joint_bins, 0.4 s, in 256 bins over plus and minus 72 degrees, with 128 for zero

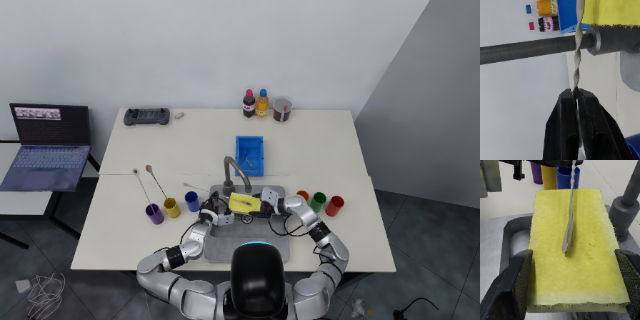R joints -54 -45 37 7 42 23 49, 333 -2 137, 17 90 -40, 98 -18 0, 58. L joints -41 64 -53 -36 30 48 -13, 365 125 157, 93 -25 -26, -24 12 -96, 4. Camera -86 32 1086, 54 1 -84, 0 -100 -1

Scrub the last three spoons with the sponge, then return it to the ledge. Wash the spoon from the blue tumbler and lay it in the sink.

136 117 124 126 130 121 135 106 128 128 128 128 128 128 128 0
